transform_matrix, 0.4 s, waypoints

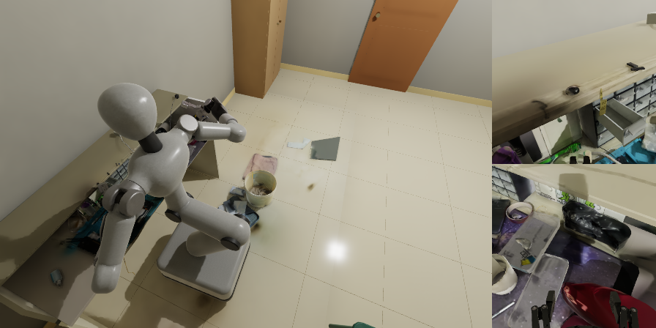R 257 -537 159, 71 38 -59, 48 -88 1, 69. L 411 104 93, 86 -40 -31, -46 -88 -14, 9. Camera -610 515 1236, 24 -61 -75, -93 -36 0
right matrix: 0.512 0.478 0.714 0.257 0.286 -0.878 0.383 -0.537 0.810 0.008 -0.586 0.159; gripper: 0.069
left matrix: 0.216 -0.456 0.864 0.411 -0.258 -0.880 -0.400 0.104 0.942 -0.137 -0.308 0.093; gripper: 0.009

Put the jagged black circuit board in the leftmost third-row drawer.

left matrix: 0.137 -0.182 0.974 0.395 -0.128 -0.978 -0.165 0.066 0.982 -0.102 -0.157 0.163; gripper: 0.005
